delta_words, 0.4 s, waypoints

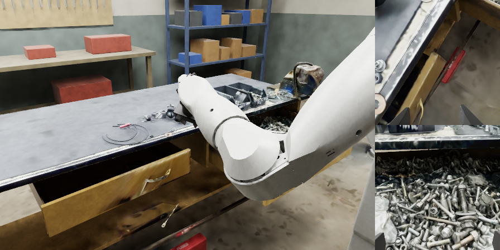R 575 441 1153, -52 37 76, 83 2 56, 89. L 12 414 967, 2 83 56, 91 21 -35, 41. Camera 479, 0 40 92, 100 0 0

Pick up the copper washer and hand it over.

L left 53 up 9 away 22 tipnear 16 cw 10 tipleft 5 close 1
